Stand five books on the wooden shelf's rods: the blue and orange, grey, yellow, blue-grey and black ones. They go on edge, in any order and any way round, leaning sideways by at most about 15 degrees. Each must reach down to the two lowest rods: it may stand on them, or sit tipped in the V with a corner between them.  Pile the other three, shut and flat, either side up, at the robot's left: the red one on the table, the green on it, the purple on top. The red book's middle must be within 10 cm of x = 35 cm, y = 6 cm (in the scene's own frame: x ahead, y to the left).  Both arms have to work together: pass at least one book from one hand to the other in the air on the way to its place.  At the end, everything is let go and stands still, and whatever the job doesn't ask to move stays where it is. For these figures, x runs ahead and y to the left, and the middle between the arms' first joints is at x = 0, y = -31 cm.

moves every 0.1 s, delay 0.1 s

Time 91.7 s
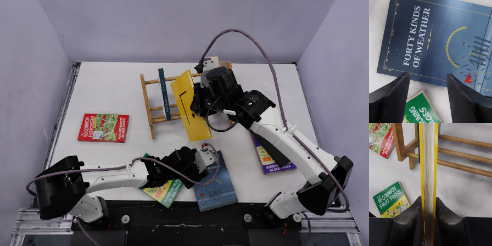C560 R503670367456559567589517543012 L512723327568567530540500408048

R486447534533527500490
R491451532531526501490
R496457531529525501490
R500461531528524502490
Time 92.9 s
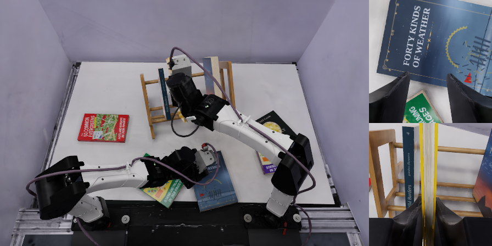C560 R493675388479542589597496525012 L512723327568567530540500408048

R501479524513507507490
R502480523513507507490
R502482524513508506490
R503483524512508506490
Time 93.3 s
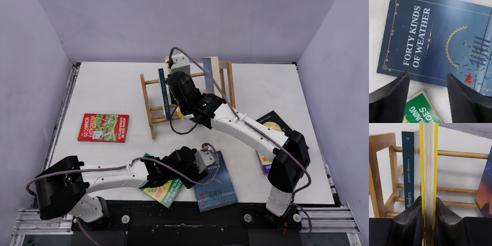C560 R491676391477540589597498525012 L512723327568567530540500408048

R504484523512508505490
R505483522512508505490
R505480521512508505490
R505479520512508506490
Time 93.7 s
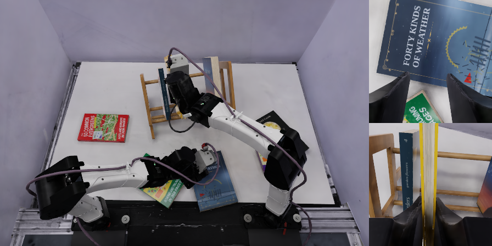C560 R491679394478540589597497525012 L512723327568567530540500408048

R506478518512508506490
R506476517512508506490
R506475515512508506490
R506475514512508505490
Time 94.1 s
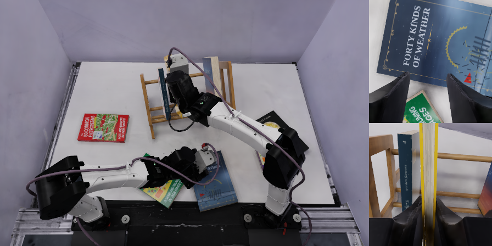C560 R491680394478540589597498525012 L512723327568567530540500408048

R506476514512508505490
R507476514511508505490
R507477514511508505490
R507479512510508505490
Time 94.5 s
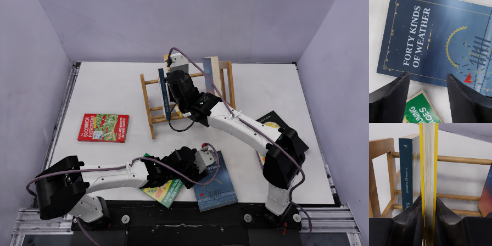C560 R491678396478537590597498525012 L512723327568567530540500408048

R506482510508507504490
R504484507507505504490
R502487505505503503490
R500491503503502503490
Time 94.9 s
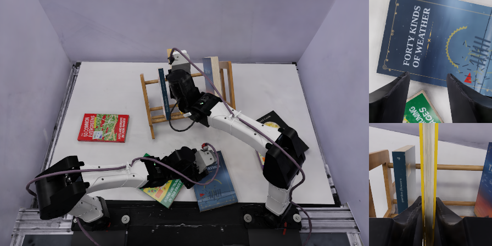C560 R492675398482531593598499519012 L512723327568567530540500408048

R500495500
R499498499
R499499498
R499499498
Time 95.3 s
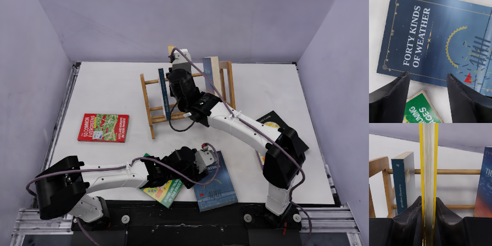C560 R492674399483529594598499518012 L512723327568567530540500408048

R499499498
R499499498
R499499498
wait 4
R499514503498499499490
R498528507497499499490
R498532508497500499490
R498543512496500498490
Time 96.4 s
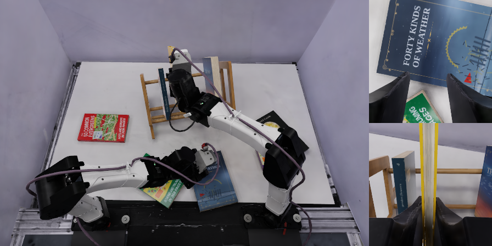C560 R493677399483531594598500518012 L512723327568567530540500408048

R496549515496501498490
R494548514496500498490
R494546512497500497490
R495532508498500498490
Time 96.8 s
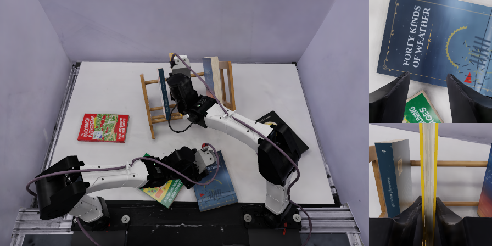C560 R493688401485535592598497517012 L512723327568567530540500408048

R496518506
R497510505
R497508505
R497509505500500500518
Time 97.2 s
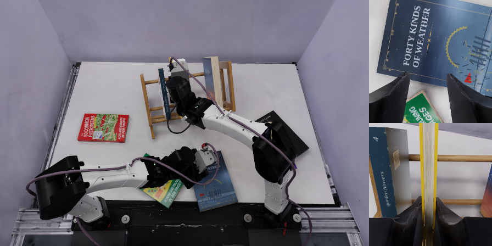C560 R492690402485536592598497517012 L512723327568567530540500408048

R498510504500500500518
R498510504500500499517
R500514502498500497500
R502518500496500496500
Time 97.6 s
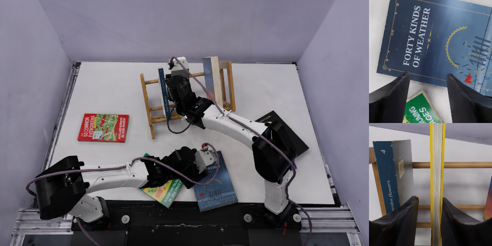C560 R491688403483531594598500517029 L512723327568567530540500408048

R503517498496500495500
R503511498497500496500
R505504485497499497500
R507501474498499497500
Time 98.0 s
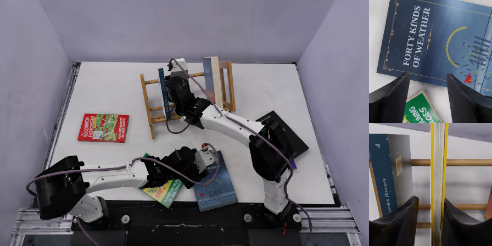C560 R491691404484533593599499517029 L512723327568567530540500408048

R507499475498500498500
R508486472
R504471473503500503500
R506470472503501503500
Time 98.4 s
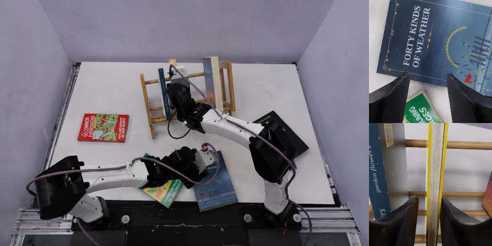C560 R493696398485538591598495518029 L512723327568567530540500408048

R505473478503501503500
R505478481502501503500
R506484482
R506487481
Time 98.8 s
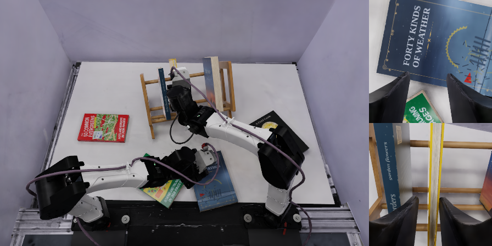C560 R494693394485537592598496518029 L512723327568567530540500408048

R505484481
R504481482
R505481483502501502500
R505482483502502502500
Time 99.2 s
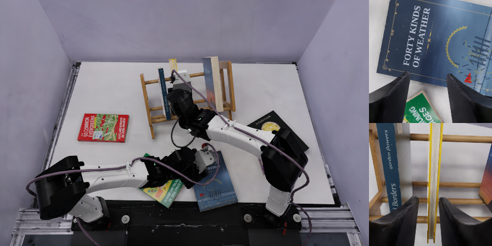C560 R494692390484537592598496518029 L512723327568567530540500408048

R505484486
R504485489
R504486491
R505487492
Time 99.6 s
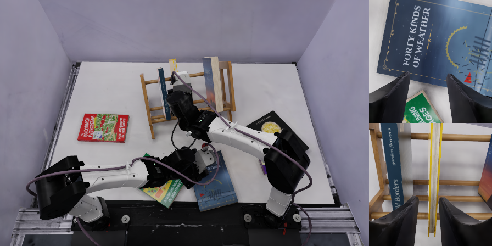C560 R494691389485537592598496518029 L512723327568567530540500408048

R504486492
R504486492
R503486493
R502490495
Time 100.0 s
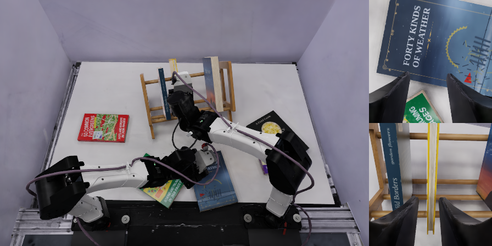C560 R495689387485536592598497517029 L512723327568567530540500408048

R501497498
R500505500
R500507500
R499506501
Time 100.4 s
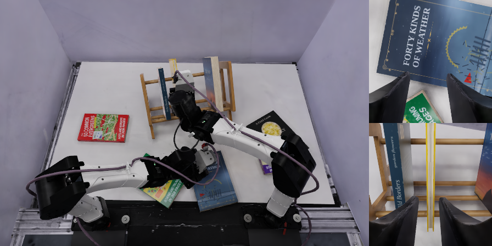C560 R496687387485534593599498516029 L512723327568567530540500408048

R499505501
R498504501
R498504501
R499504501
R498504501
R498503501
R511502492495500500500 L509499502505505500500
R523501484492501501500 L517499504510509500500
R528499480490501502500 L522498505512511499500
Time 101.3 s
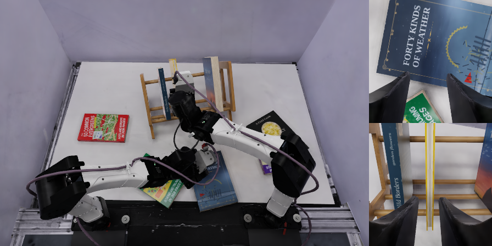C560 R497689385486538592599497516029 L512724327567568530539502408048

R538493479488501504500 L530492508516514497500
R544487483488502506500 L537484511518515494500
R545491486488503505500 L539479511518515492500
R546500488486503503500 L542476512519516492500
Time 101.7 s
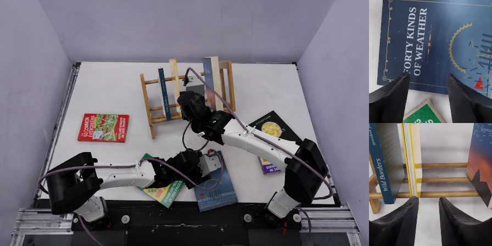C560 R508688381488547588599501513029 L516728329568567529528513405048

R544507489484502503500 L542475512518516492500
R547511490483501502500 L543475512519517492500
R536507491487501502500 L536476509515513492500
R534505491488500503493 L534477508514513492500
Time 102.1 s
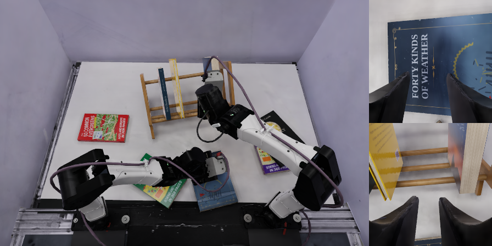C560 R522691380492559580600503507029 L524727332572563528516524404048

R533504492488500503493 L534476508514513493500
R541506494486501503495 L538475509515515493500
R538504496489501502500 L534476508513513493500
R536503495489500502500 L533477508513513493506
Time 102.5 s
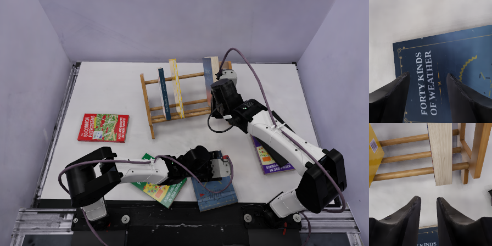C560 R534695380495568573600506502023 L529726334576560526507533406048

R534502495489499502500 L533477507513513493506
R539502497488499502500 L536477509514514493500
R534498498490499502500 L532477508513512493500
R533497500491499502492 L531476509513511493500
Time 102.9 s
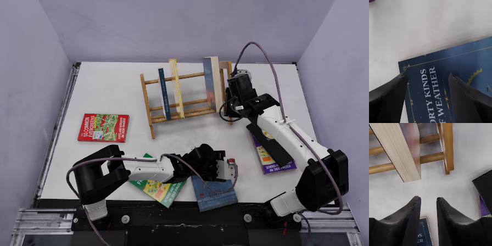C560 R546699380498577564600506496023 L535726335579557523497541409053

R531498502490498502492 L530476510513511493500
R536502504488499502494 L533476512514512493500
R531503504490499501500 L530477511512511493500
R532505502489499501500 L529478511512511493500
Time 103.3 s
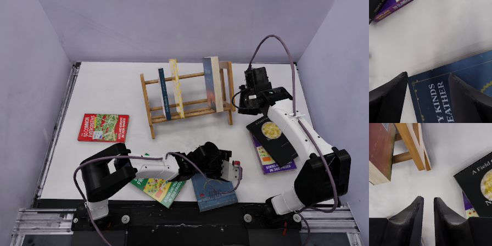C560 R558700381499583556599507491015 L541725337581555520489548413053

R531504500489498502500 L529477511512511493500
R537503503488499502500 L532476511513512493500
R532502503491499502500 L528477510511511493500
R532505501490499502494 L528477509512511494500
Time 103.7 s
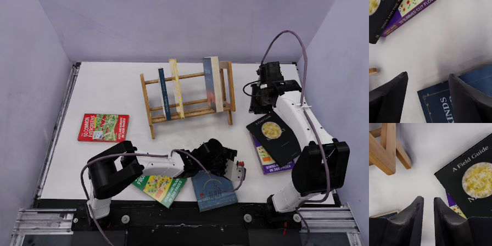C560 R570703382501589546599506486015 L546724339583552517482555418053

R531505500489498502494 L528478509512512494500
R537505502488499502500 L531478510513513494500
R532504502490500502500 L526480509511511494500
R533506499489500502500 L524482509512511495505
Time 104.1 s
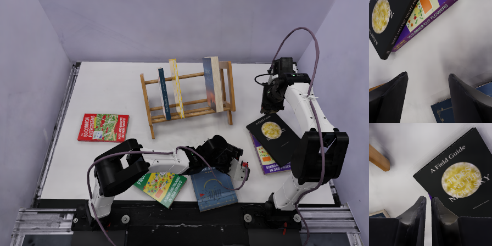C560 R581707384502593536598505482009 L551722342586550513476562425053

R532507497488499502500 L525482508512512495505
R536507500487500503500 L529481509514513495500
R531506498489500503500 L525482508512512495500
R532509495488501503492 L523484507512512495500
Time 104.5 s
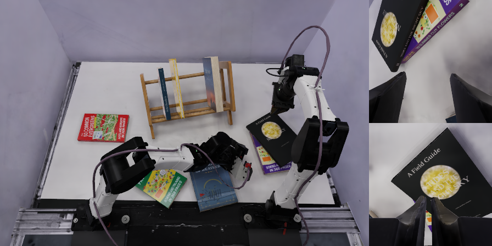C560 R592711385503597525597503478009 L557722344587548510470569434057

R531510493488500503492 L523486507512513496500
R535512496487501503500 L526486508513514496500
R528510495489500503500 L523486507512512496500
R530515492487502503500 L521489505512513497500
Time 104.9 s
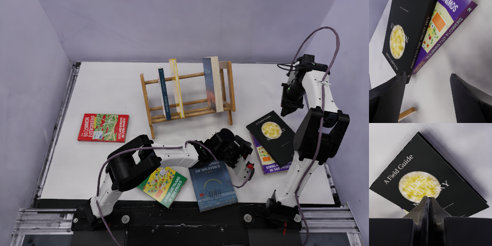C560 R601715385502599516597502475000 L561721346589546506466574442057

R528517489486502503500 L520492504513514497500
R529518492487502503500 L521493505513515497500
R522515491489501503500 L517493504511513497500
R517514488490501503500 L514493503510512497500
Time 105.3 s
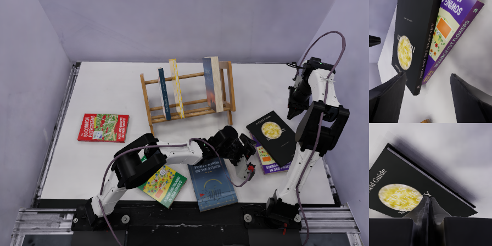C560 R610724385500600503595501470000 L566723348589545500460580455057

R512510489491501502500 L513492502510510497500
R510508492493500502500 L513492501509510497500
R509509493493500502500 L512493501508509497500
R508508492494500502500 L510492501507508497500
